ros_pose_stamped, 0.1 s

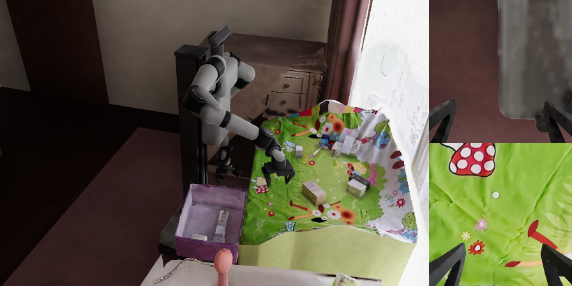R 426 -325 93, 4 3 -100, 83 56 5, 73. L -22 226 -436, -12 4 -99, -2 -100 -4, 89. Base. Camera 672 -1618 1175, -31 77 -56, 93 37 0
right_pose: {position: {x: 0.4260, y: -0.3253, z: 0.0933}, orientation: {x: 0.469, y: 0.883, z: 0.022, w: 0.010}}
right_gripper: {position: 0.0735}
left_pose: {position: {x: -0.0218, y: 0.2255, z: -0.4362}, orientation: {x: -0.998, y: 0.007, z: 0.059, w: 0.021}}
left_gripper: {position: 0.0893}
base: {forward: 0.0000, left: 0.0000, turn_left: 0.000}

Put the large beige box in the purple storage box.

right_pose: {position: {x: 0.4884, y: -0.3018, z: 0.1121}, orientation: {x: 0.423, y: 0.904, z: 0.000, w: 0.067}}
right_gripper: {position: 0.0816}
left_pose: {position: {x: -0.0218, y: 0.2255, z: -0.4362}, orientation: {x: -0.998, y: 0.007, z: 0.058, w: 0.021}}
